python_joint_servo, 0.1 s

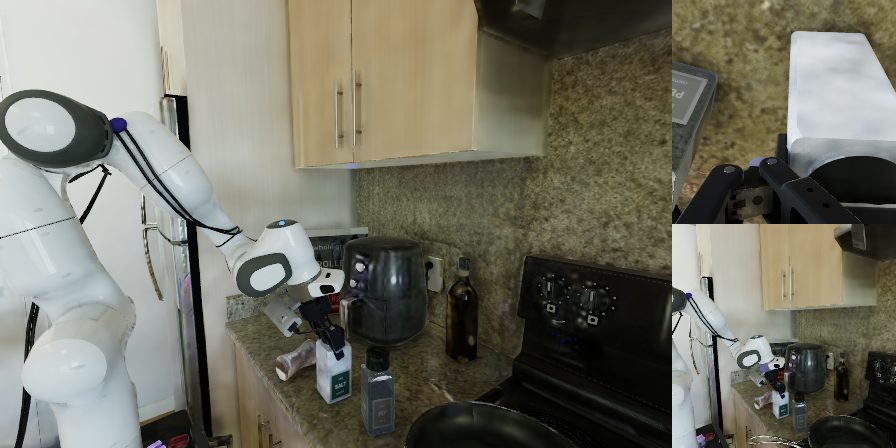R joints -15 -16 7 -160 6 164 -6, 454 -70 119, 34 -5 -94, 15 99 0, 69. Camera 25 -647 530, 61 78 -14, 79 -62 -2
arm.servo_j([-0.258, -0.283, 0.124, -2.789, 0.105, 2.863, -0.110])
arm.gripper.move(0.069)

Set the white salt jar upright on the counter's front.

arm.servo_j([-0.258, -0.299, 0.125, -2.796, 0.103, 2.859, -0.109])
arm.gripper.move(0.029)
